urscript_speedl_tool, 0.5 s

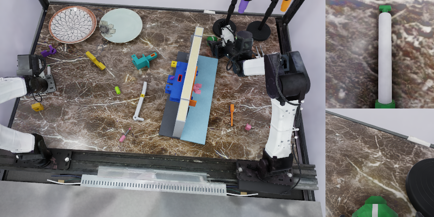R 249 881 698, -41 40 82, 89 -3 46, 60. L -452 910 479, -11 88 45, 97 0 24, 32. Camera 926, 2 92 39, 100 -2 0

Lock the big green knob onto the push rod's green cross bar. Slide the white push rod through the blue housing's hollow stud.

speedl(in_tool([0.003, 0.000, 0.002, -0.01, 0.00, 0.00]), a=5) # right
rq_move(90) # right
speedl(in_tool([0.000, 0.000, 0.000, 0.00, 0.00, 0.00]), a=5) # left
rq_move(169) # left
